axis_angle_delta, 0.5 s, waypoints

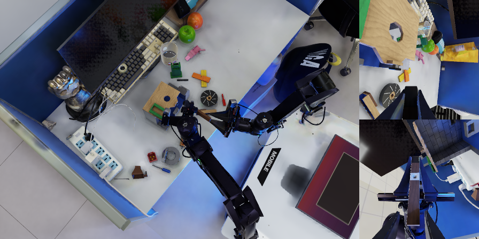R 329 -9 181, 95 31 7, -10 48 -87, 31. L 443 -11 166, 54 -72 -44, 9 -47 88, 15. Camera 269 337 1332, 14 -23 -96, -86 -50 0

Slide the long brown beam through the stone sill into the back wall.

right position: 1.0 0.5 0.2; rotation: 0.09 -0.42 0.90 1.6; gripper: 3.1
left position: 0.0 0.1 0.1; rotation: -0.75 0.48 -0.46 0.6; gripper: 0.0
